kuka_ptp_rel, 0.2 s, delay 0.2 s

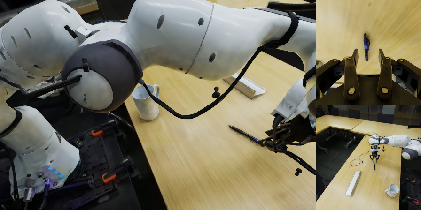R joints -29 71 -7 -45 28 87 32, 617 -262 46, -18 56 -81, -95 -31 0, 41. Camera 255 -492 556, 19 72 -66, 90 -40 -18

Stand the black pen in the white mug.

PTP_REL {A1 0.02, A2 1.39, A3 0.06, A4 1.42, A5 0.08, A6 0.00, A7 0.09}
GRIP(42.2)
